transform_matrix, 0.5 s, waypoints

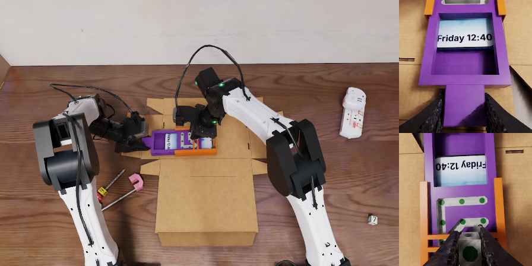R 419 66 56, -2 46 -89, 100 2 -1, 18. L 407 224 18, 1 -72 -69, -100 -3 1, 34. Camera -13 41 818, 50 1 -87, 0 -100 -1
right matrix: -0.013 1.000 -0.017 0.419 0.887 0.019 0.461 0.066 0.461 -0.009 -0.887 0.056; gripper: 0.018
left matrix: 0.024 -1.000 0.014 0.407 -0.689 -0.027 -0.724 0.224 0.724 0.007 -0.690 0.018; gripper: 0.034

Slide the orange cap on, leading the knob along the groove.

right matrix: -0.013 1.000 -0.023 0.435 0.872 0.023 0.489 0.085 0.489 -0.014 -0.872 0.055; gripper: 0.000
left matrix: 0.023 -1.000 -0.002 0.408 -0.704 -0.015 -0.710 0.225 0.710 0.018 -0.704 0.015; gripper: 0.000
